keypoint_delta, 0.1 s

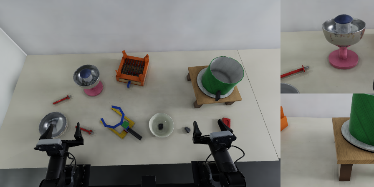R 280 670 187, -8 27 96, 100 1 8, 100. L -317 655 170, -9 20 98, 99 9 8, 100. Camera 857, -1 90 44, 100 1 0

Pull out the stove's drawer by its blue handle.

L502493508505518493505519500
